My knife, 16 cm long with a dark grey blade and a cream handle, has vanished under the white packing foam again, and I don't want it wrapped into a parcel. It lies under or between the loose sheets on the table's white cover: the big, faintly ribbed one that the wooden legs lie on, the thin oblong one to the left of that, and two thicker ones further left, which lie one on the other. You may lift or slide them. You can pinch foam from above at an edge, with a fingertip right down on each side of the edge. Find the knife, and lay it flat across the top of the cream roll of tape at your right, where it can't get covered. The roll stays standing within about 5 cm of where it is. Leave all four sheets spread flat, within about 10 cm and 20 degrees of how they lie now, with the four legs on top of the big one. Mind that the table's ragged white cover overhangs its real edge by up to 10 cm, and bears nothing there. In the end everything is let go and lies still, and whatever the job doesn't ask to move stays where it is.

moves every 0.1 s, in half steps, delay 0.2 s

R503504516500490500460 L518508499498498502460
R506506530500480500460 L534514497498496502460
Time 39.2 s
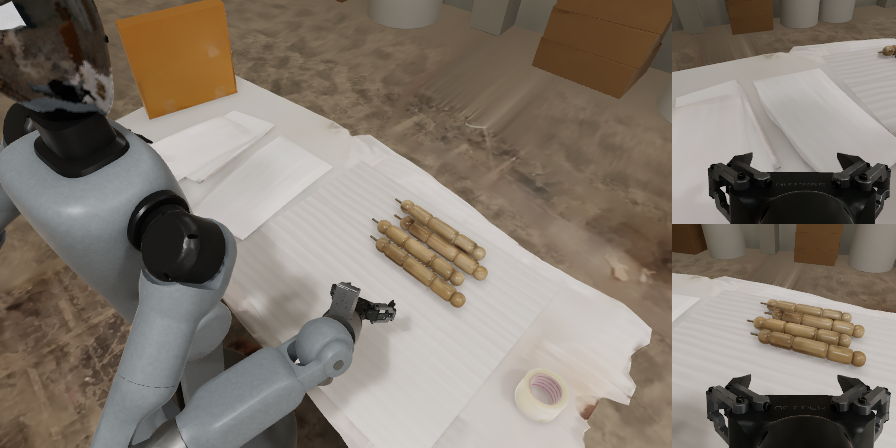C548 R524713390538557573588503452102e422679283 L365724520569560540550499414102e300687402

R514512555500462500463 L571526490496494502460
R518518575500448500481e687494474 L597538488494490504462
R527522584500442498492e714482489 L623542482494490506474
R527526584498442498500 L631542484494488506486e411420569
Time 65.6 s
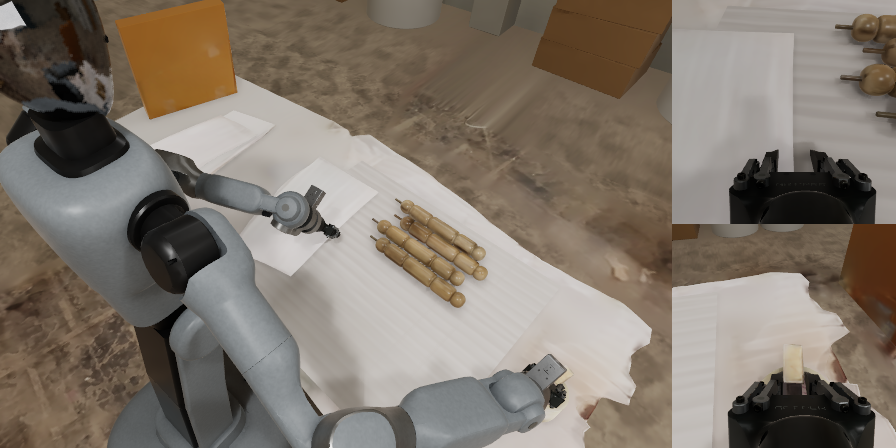C548 R630747349564567537548501412025e499667292 L499772479537580547580499440039e384698469

L498504498
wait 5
R500500500500500500521 L498502498500500500461
R500500500500500500521 L498502498500500500461
R500500500500500500518 L502504494498502500472
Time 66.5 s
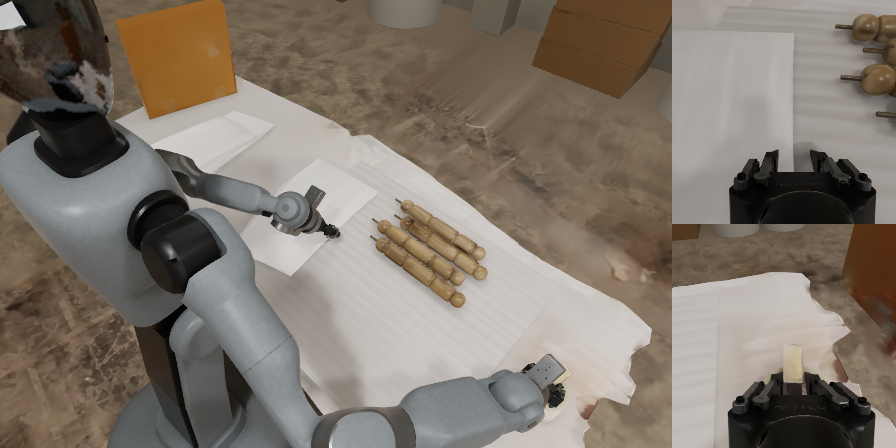C548 R629747350564567537548502413027e499667292 L499772480536580548580500440028e384697469

R500502498500500500506 L498504496500500502492
L500502498500500500492
L500502498500500500492
hold
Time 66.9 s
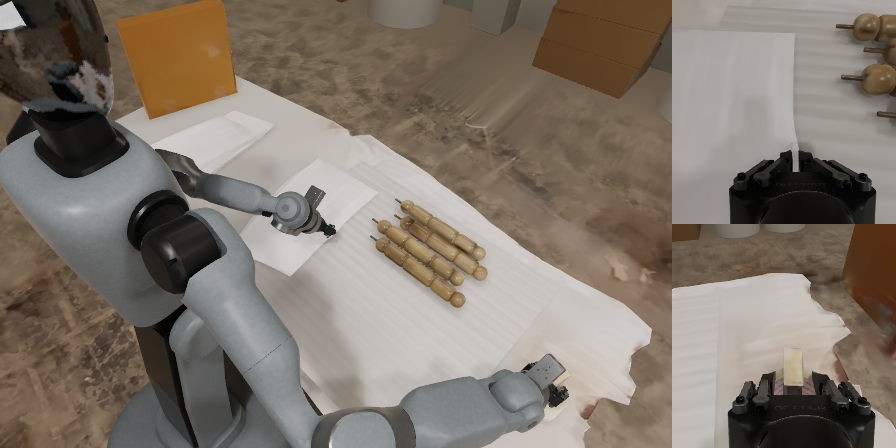C548 R629747350564567537549502413045e499667292 L499772479536580548580500440009e384697469

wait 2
R492488495 L498482500494500494492
R483476491 L496464500489500487492
R468452480 L470456530489500485492
R454436471 L448452558493500485492
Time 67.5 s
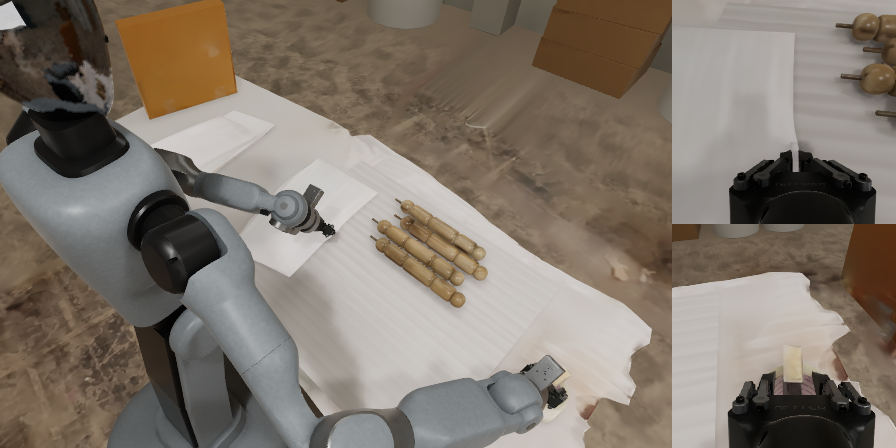C548 R628745348564567537548502412045e497665288 L497771478539581544580494440009e378696472

R441436466 L422464586499498492492
R435440467 L414476585
R448458472 L411482591e389478517
R464472481 L409482591e390474508
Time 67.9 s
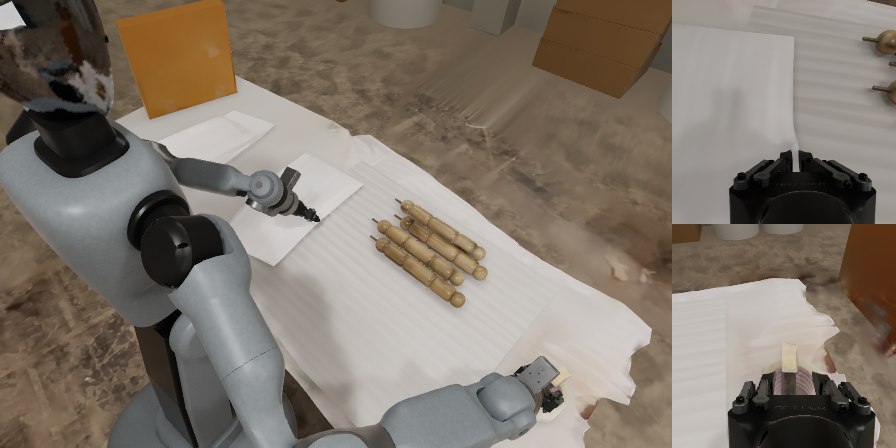C548 R619734342564567537548502412045e490658280 L484767489542581540579488440009e362693478

R481484493e489478487 L416494585506500502492
R494494500e506476494 L426504582511500507492
L452512556513500509492
R502498504 L471518540513498511492
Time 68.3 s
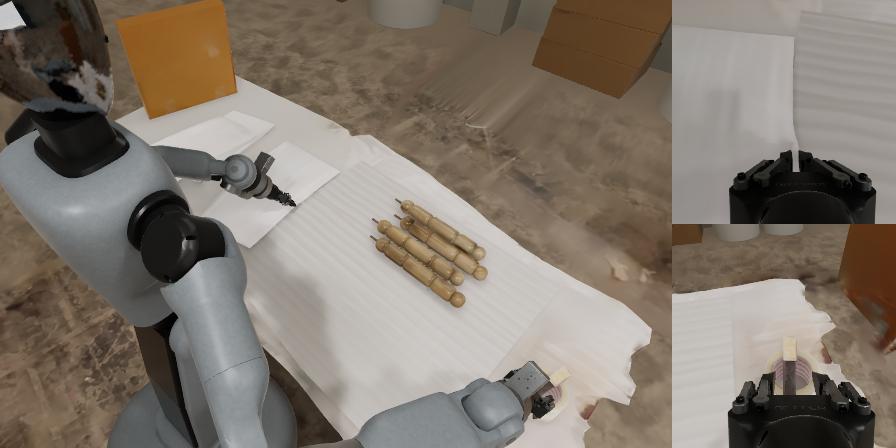C548 R612730339564567537548502412045e483655274 L463769508540581542579492439009e343688481

L493508517508500505492
L503494512
L505488512
L505488512
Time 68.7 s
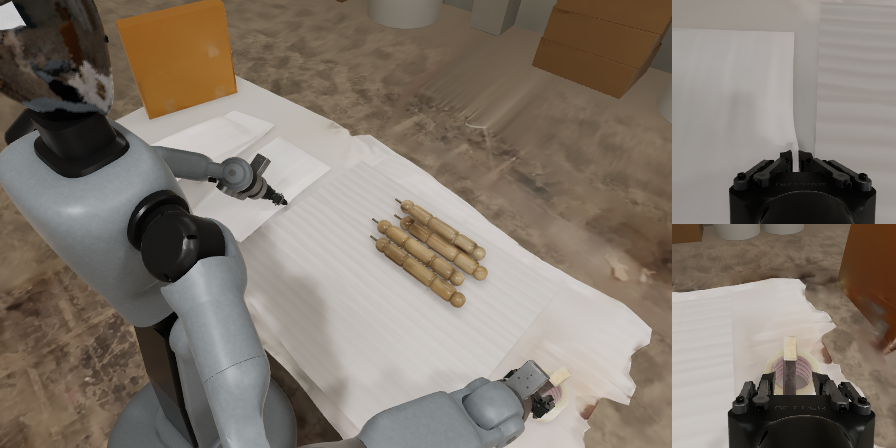C548 R612730339564567537548502413045e484654274 L458772511536581546579499439009e341686482

L505488510
L505488510
L507490510
L505492508
L504494504
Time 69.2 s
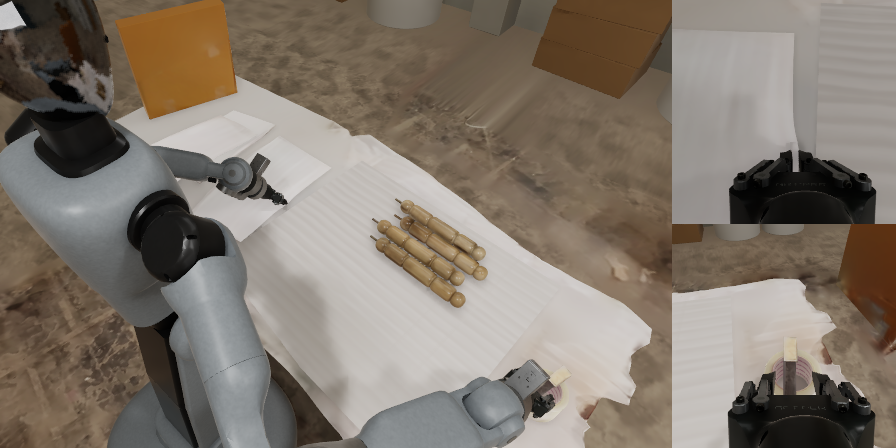C548 R612730339564567537548502413045e484653274 L458771512536581547579500439009e341686482

hold
hold
hold
L500500500500500500537
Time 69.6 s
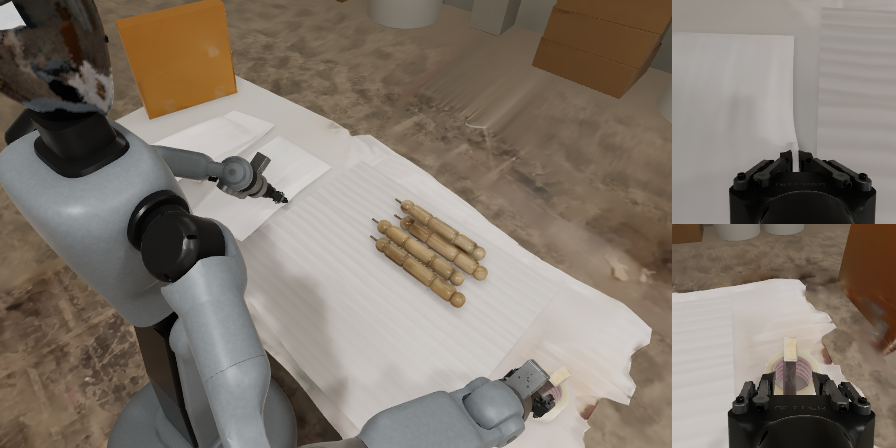C548 R612730339564567537548502413045e484653274 L459771513536580547580499440009e341686482

L500500500500500500537
L500500500500500500530
L500500500500500500511
hold
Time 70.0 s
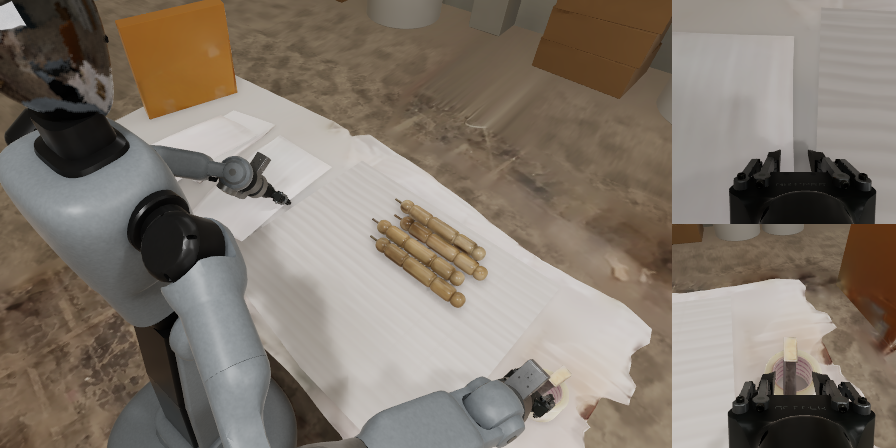C548 R612730339564567537548502413045e484653274 L459771513536580547580499440043e341686482

hold
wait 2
L500486500
L500474500
L493448492
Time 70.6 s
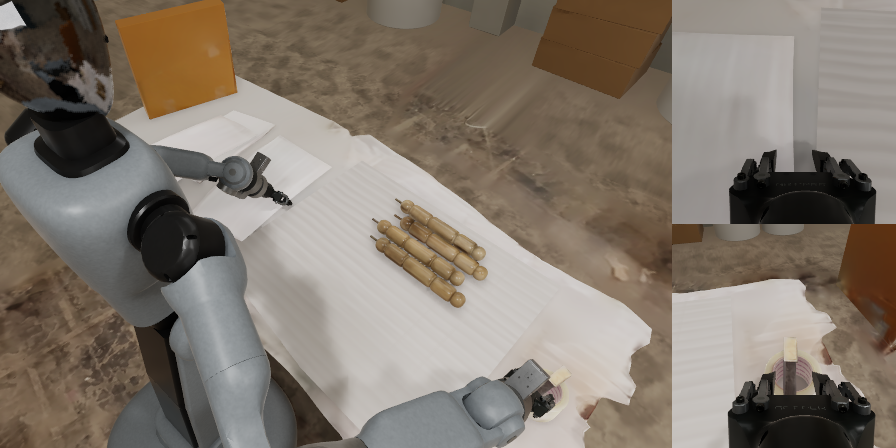C548 R612730339564567537548502413045e484653274 L459770513536580547580500440045e341686482

L487432483
L482426469
L477432460
L479452464
